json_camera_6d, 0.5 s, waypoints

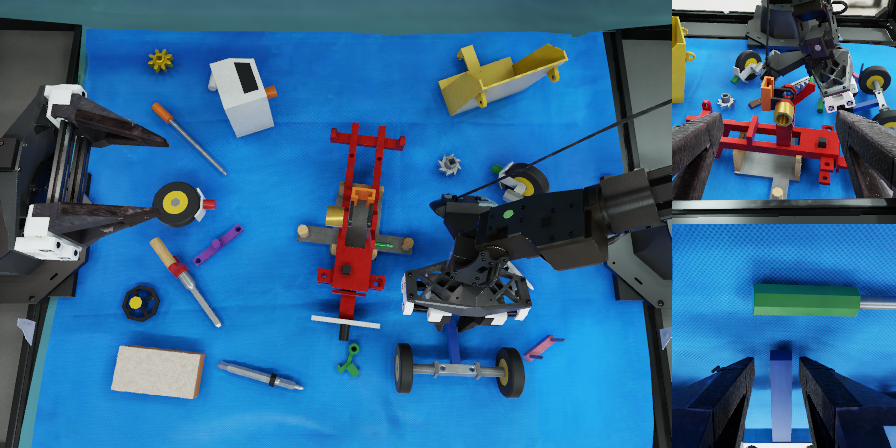R 157 136 633, -4 59 80, 100 5 1, 25. L -169 -45 414, 100 1 7, 1 96 -28, 63. Camera 657, 1 -23 -97
{"right": {"position": [0.157, 0.136, 0.633], "rotation": [0.037, -0.803, 0.595, 0.999, 0.051, 0.007], "gripper": 0.025}, "left": {"position": [-0.169, -0.045, 0.414], "rotation": [0.072, -0.275, -0.959, 0.006, 0.961, -0.275], "gripper": 0.063}}

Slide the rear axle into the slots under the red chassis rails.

{"right": {"position": [0.162, 0.138, 0.639], "rotation": [0.035, -0.807, 0.590, 0.999, 0.039, -0.006], "gripper": 0.000}, "left": {"position": [-0.169, -0.045, 0.414], "rotation": [0.071, -0.275, -0.959, 0.006, 0.961, -0.275], "gripper": 0.063}}
